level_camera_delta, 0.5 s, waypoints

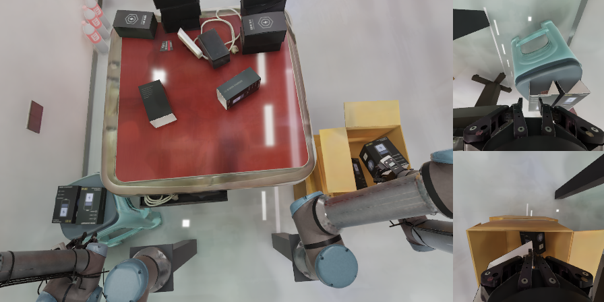R 617 1075 180, -1 97 23, -100 0 -3, 3. L -664 1129 -61, -5 71 70, -100 -6 0, 40. Camera 1008, -4 96 28, 100 4 0

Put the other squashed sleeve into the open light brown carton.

R502516500500500500497 L500500500500500500501
